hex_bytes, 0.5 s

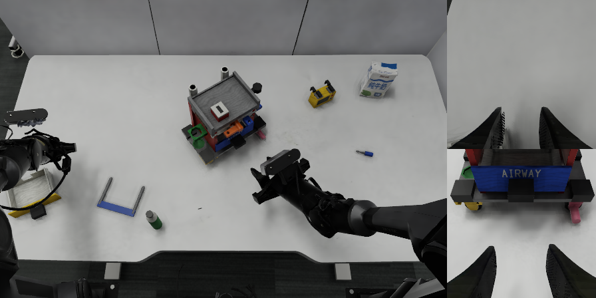R 90 754 310, -49 57 67, 81 0 59, 40. L -417 749 355, -23 86 46, 97 16 20, 27. Camera 840, 0 90 43, 100 0 0

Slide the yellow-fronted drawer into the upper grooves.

80080080080080080099F5E274472F78F59059ABCC
